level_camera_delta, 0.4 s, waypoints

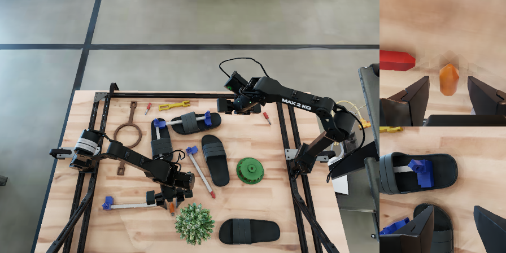R 173 885 483, -28 95 17, 96 26 11, 36. L -72 1033 125, 8 86 -50, 98 1 17, 36. Camera 1054, 0 90 43, 100 0 0

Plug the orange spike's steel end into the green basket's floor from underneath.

R500500500500500500501 L500507497500499500464
